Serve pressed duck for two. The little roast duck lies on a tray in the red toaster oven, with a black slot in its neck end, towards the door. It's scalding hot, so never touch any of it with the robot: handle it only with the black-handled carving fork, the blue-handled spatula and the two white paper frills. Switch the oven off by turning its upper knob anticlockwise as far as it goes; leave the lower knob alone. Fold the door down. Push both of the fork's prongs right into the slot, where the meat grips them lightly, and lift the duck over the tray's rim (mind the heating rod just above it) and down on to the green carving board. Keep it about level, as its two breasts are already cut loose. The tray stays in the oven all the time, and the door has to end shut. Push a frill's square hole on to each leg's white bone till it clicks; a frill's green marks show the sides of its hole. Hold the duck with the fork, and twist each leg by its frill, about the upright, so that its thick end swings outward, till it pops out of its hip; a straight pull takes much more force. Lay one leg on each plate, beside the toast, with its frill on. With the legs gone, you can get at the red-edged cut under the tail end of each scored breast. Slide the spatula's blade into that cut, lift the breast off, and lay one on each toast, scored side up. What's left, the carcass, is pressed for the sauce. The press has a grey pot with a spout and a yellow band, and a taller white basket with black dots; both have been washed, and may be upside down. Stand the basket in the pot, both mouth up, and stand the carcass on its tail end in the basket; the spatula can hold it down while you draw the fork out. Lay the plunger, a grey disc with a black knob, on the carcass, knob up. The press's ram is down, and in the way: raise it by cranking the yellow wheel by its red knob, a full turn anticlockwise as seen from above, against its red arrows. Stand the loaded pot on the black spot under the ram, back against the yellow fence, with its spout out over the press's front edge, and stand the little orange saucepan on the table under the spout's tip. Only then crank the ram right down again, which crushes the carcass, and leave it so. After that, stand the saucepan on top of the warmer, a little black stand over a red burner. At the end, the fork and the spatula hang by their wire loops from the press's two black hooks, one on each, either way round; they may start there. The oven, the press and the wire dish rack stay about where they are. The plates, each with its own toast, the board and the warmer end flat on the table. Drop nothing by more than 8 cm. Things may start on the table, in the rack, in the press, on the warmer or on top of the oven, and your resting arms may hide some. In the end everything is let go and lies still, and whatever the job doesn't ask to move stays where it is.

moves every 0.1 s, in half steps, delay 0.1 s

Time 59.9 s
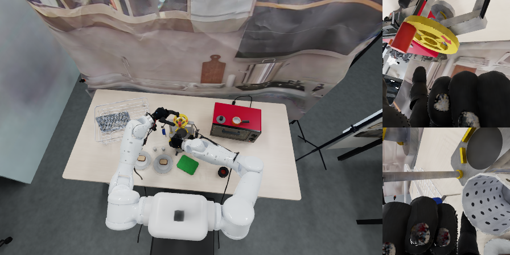C562 R482799382518586548594498467084e577735313 L477757396577557473533500595044e411759298

R491474485
R493474490
R493474492
R493476492
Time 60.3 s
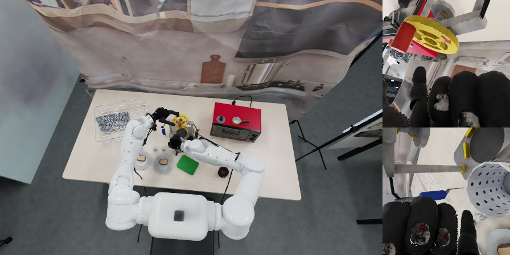C562 R481795379518586548595498468084e578734313 L477757396577557473533500595044e411759298

R493480492
R493480492
R493480492
R496482494
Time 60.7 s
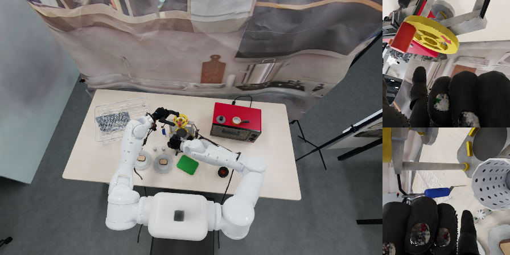C562 R481792378518586548595498468084e579734313 L477757396578557473533500595044e411759298

R496488496
R496492498
R496494498
R496494498
R496494498
R496494496
R496496498
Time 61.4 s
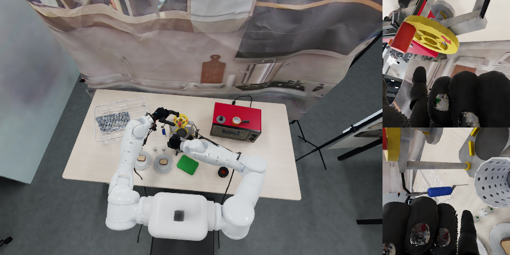C562 R481791378518586548595498468084e579733313 L477757396578557473533500595043e411759298

hold
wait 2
L514508495
L525516492
L529518490
